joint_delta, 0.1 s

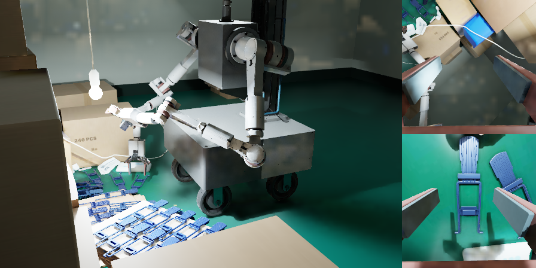R joints 124 -63 -142 -78 46 77 -23, 445 -245 67, 8 13 -99, 86 -51 0, 75. L joints -105 -62 124 -116 -75 40 -98, 594 86 508, 33 -92 -20, 74 13 66, 75. Torso joints 43. Base. Head -4 58. Camera 846 1594 975, -36 -87 -34, -92 39 0

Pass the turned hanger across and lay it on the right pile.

R500498498513500488497501 L500500500500500500500501 B500500500 E500500
